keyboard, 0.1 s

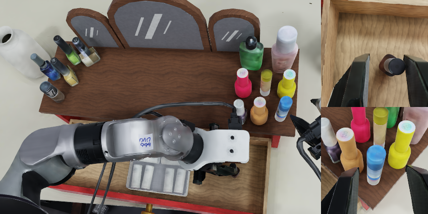R 89 507 173, -46 50 73, 85 1 53, 31. L -17 638 134, 56 83 -6, -11 0 -99, 24. Camera 709, -21 91 36, 97 23 0

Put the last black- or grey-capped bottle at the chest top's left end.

L> x24
